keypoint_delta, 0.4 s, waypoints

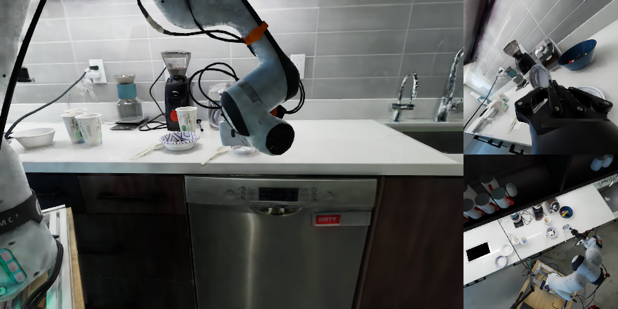R -4 187 829, -29 10 95, 75 65 16, 7. Camera 297, -1 34 94, 100 3 0

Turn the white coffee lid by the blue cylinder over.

R565513495498496498496483500
